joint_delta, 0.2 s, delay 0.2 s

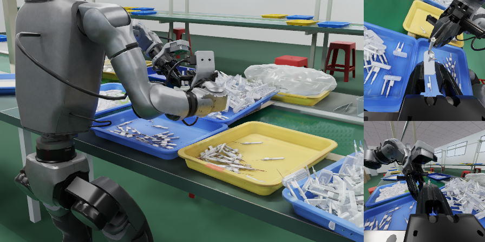R joints -17 -27 -3 15 39 -9 65, 309 -114 163, 50 85 17, 86 -50 -5, 3. L joints -73 24 -47 19 -36 52 -49, 304 -85 125, -6 -77 -63, -97 -11 23, 20. Camera -565 -816 395, 73 61 -32, 64 -77 0

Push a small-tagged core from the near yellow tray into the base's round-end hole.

R505498505495497510494497 L499501500502500501499480
